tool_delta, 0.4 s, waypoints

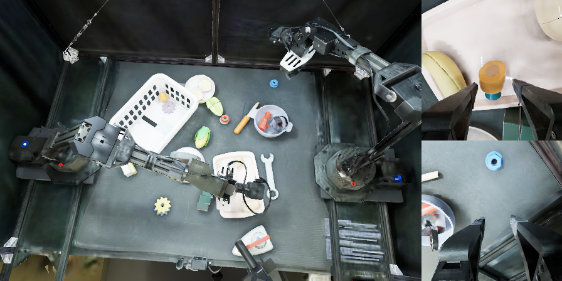R 290 812 548, 0 100 1, 73 -1 68, 31. L 63 912 181, 20 95 22, -13 25 -96, 42. Camera 942, 0 94 34, 100 0 0

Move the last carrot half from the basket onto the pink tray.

R500500500500500500501 L477446400515494449501
